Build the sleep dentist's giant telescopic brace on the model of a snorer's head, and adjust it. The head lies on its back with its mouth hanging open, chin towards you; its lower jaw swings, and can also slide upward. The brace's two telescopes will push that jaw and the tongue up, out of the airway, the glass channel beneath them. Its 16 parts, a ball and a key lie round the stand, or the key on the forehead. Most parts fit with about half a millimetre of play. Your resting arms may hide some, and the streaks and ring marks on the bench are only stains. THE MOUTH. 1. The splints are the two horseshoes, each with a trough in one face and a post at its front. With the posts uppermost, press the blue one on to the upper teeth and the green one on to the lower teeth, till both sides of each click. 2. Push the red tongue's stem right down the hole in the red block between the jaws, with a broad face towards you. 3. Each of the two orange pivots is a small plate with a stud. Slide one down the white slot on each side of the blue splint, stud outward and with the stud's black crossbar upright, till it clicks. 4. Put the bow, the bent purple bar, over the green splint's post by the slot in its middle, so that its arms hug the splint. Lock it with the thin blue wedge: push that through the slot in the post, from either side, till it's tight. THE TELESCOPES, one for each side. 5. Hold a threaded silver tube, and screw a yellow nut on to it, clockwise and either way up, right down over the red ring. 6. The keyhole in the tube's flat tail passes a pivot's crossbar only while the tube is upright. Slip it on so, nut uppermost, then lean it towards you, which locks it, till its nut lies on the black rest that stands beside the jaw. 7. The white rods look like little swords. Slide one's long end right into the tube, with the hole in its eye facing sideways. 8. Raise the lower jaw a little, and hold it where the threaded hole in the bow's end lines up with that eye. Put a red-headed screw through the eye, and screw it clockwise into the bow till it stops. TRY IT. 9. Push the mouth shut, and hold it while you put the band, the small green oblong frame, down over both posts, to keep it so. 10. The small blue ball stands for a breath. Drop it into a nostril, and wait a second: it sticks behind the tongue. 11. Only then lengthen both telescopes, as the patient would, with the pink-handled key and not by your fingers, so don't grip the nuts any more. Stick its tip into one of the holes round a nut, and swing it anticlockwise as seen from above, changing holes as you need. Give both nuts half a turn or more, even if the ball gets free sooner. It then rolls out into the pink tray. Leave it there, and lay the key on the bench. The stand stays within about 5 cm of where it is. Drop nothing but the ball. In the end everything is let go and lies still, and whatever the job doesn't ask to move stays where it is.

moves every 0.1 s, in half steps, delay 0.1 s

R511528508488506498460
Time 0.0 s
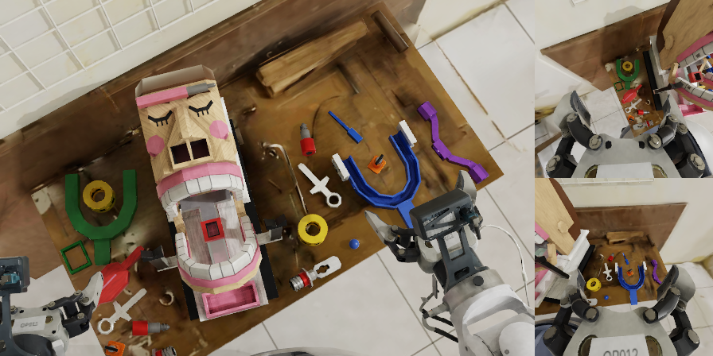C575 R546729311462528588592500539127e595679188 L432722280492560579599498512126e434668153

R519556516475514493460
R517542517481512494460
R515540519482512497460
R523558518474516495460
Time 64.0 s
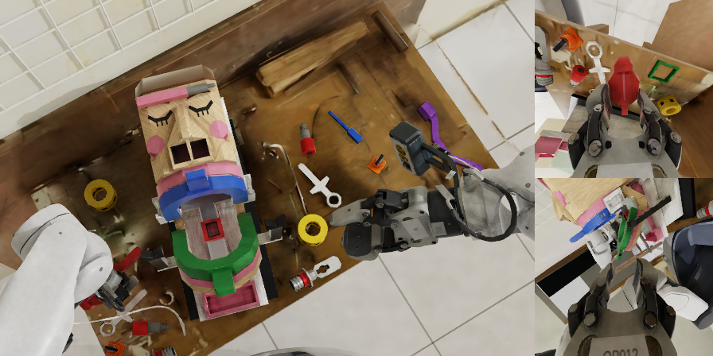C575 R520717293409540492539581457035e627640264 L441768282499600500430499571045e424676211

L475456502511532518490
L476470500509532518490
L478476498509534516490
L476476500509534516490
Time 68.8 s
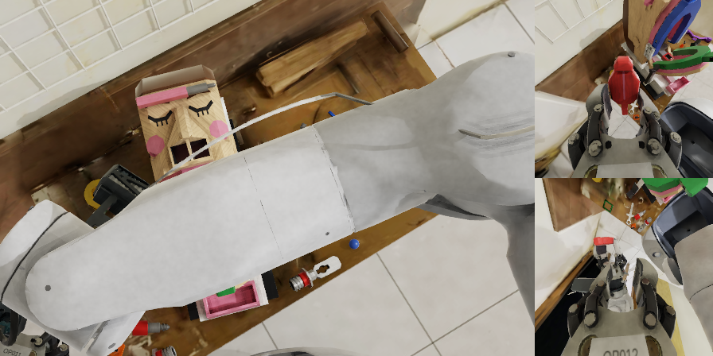C575 R454689268482598503584517448035e540618290 L439715273527547584594506466045e382625188

Re496490497 L534474480506518509490
Re496490497 L519484487503510507490
L514488488501508504490
L516486491503510505490
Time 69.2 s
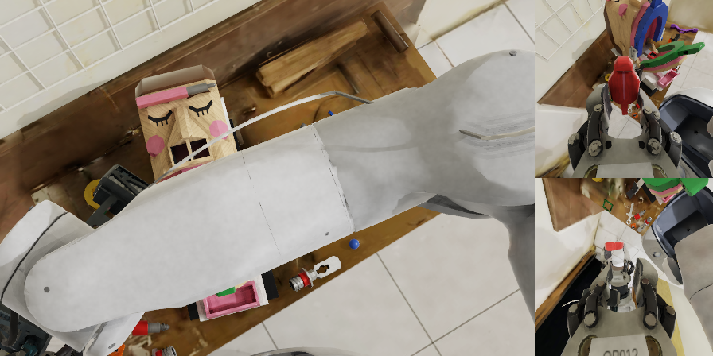C575 R454688268482598503584517448035e540617290 L443711270533547582590511458045e382622186

L518486489503510505490
L514488490503508505490
L510490492502506502490
L509492494502506502490
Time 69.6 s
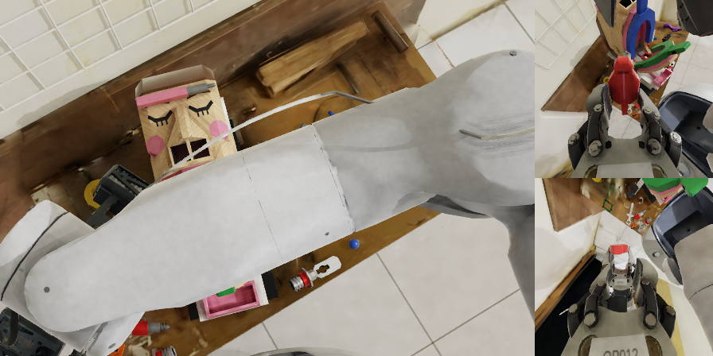C575 R454689268482598503584517448035e540617290 L447709269537546581587515452045e382621185

L509492494501506504490
L509492494501506504490
L507492495
L505494497
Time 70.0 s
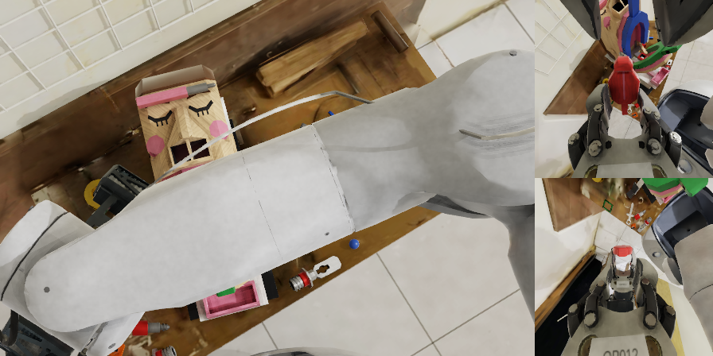C575 R454689268482598503584517448035e540617290 L449708268539546580584518449045e382620185

hold
hold
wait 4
R498516500
R496528501
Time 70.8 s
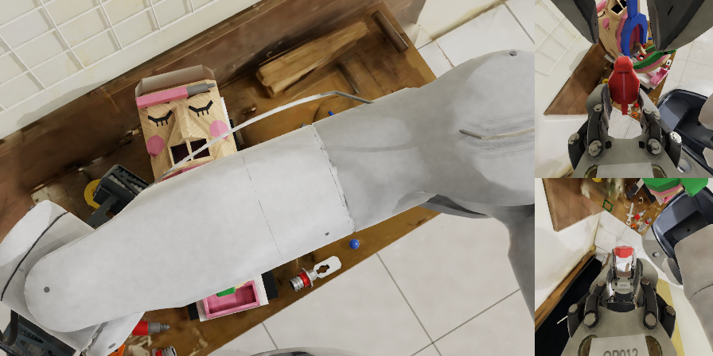C575 R454689268482598504584518448035e540618290 L449707267539546580584518449045e382620184

R496532499500500498500
R498522500
R498518500
R497518504
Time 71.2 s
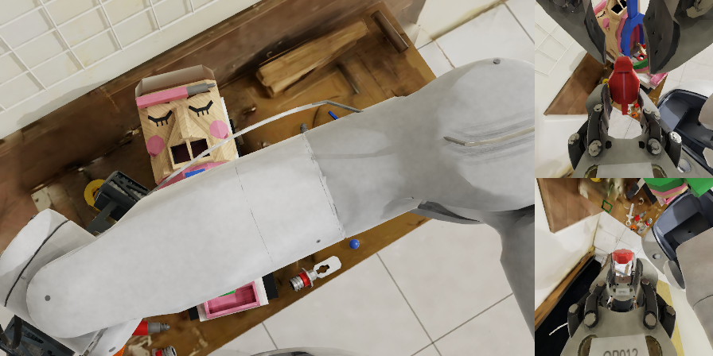C575 R453694268482598504584517448035e539620289 L449707267539546580584518449045e382620184

R498518502
R498516502
R498516502
R498516502e496522497
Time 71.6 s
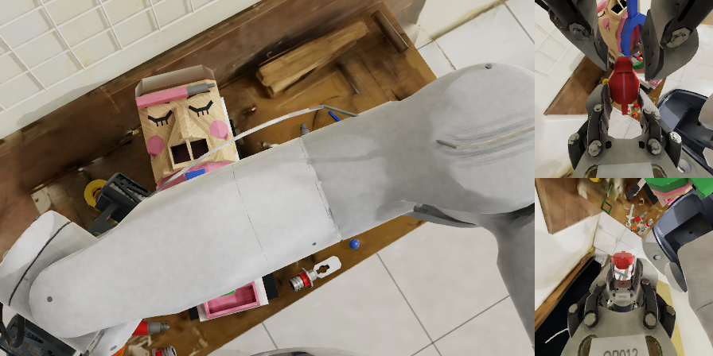C575 R453697268482598504584517448035e538622289 L449707267539546580584518449045e382620184

R498510500e498520498
R498504498
hold
hold
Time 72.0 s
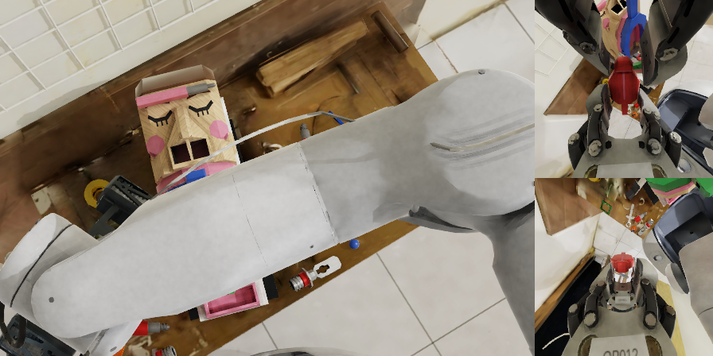C575 R452698268482598504584517448035e538624289 L449707267539546580584518449045e382620184

hold
R500498502500500498474
R500500502500500498474
R500500498498500500483
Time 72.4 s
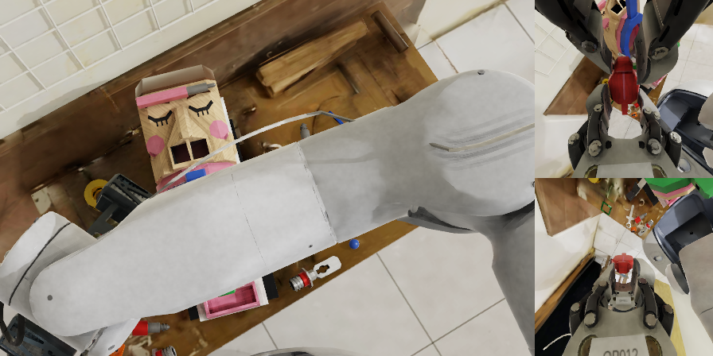C575 R452698269483598504583517448026e538624289 L449707267539546580584518449045e382620184

R500500498498500500484
R500500498500500500485
R500500498500500500485
hold
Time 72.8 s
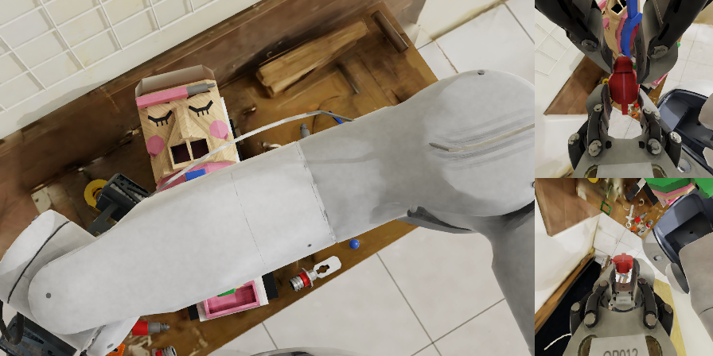C575 R452698269483598504583517447025e538624289 L449707267539546580584518449045e382620184

hold
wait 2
L500500502500500500514
L500500502500500500514
L500500502500500500511
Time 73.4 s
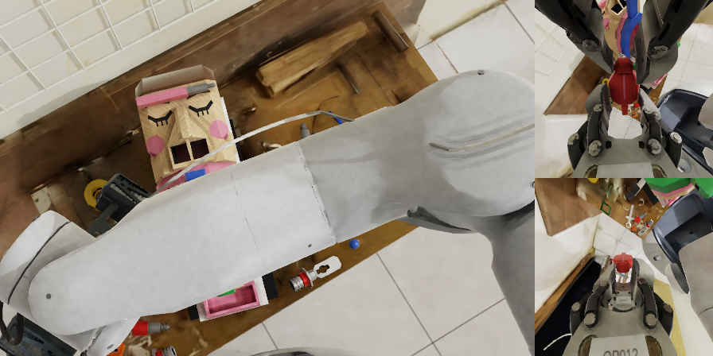C575 R452698269483598504584517448022e538624289 L449707267539546580584518449051e382620184

R500500500500500500490
R500500500500500500490
R500500500500500500490
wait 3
L488486475
L476474451
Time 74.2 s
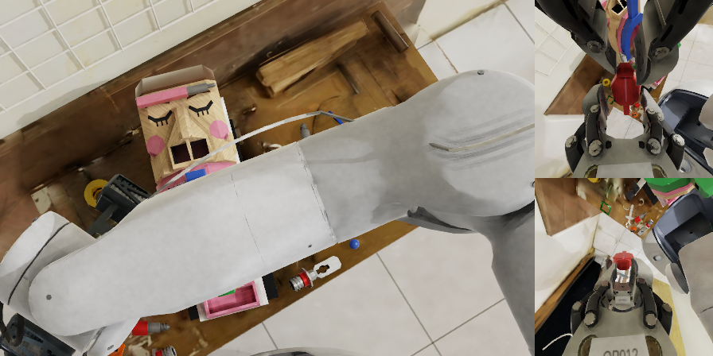C575 R452698268483598504584517448020e538624289 L449706267539546580584518449058e382619184

L478480455
R522486512505490497490 L489502494492506497500
R546472527511480494490 L495514528489514494500
R549468531513480494490 L488514543492514499500
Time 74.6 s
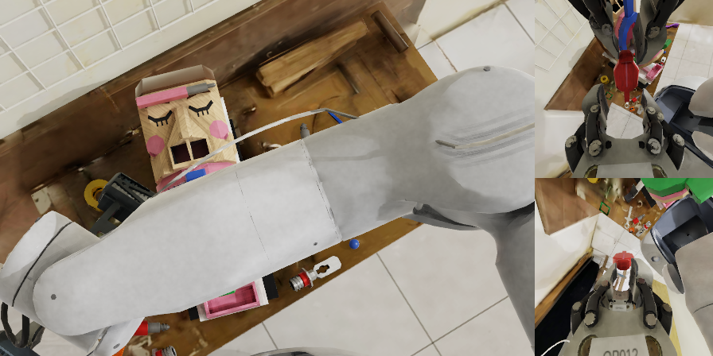C575 R455697269484599505586516452020e540623289 L446705262543548576582514445058e383614179

R539476530513482494490 L494518554492514499500
R537486531513480494490 L501526563491516496500
R535490533513480494490e522458504 L499524569491516494500
R535496531512480492490e518456501 L498526569491516494500
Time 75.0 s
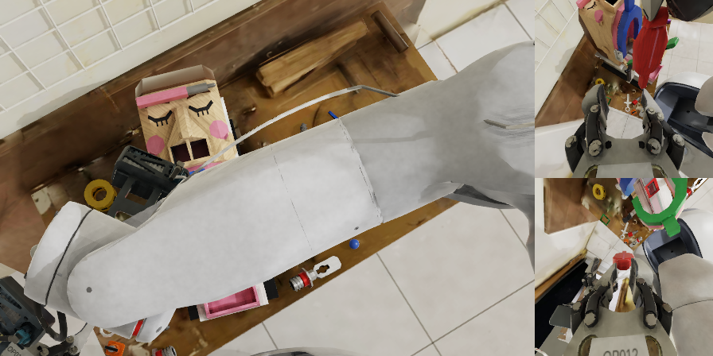C575 R463693275487598511592516465020e546618292 L446710272553552567576506435058e382619186

R534498537516478491490 L498528569491516496500
R530502534514480492490 L498528567491516496500
R529508528511480494490 L499528569489516496500
R529512530512480492490e514478501 L497530571489516496500
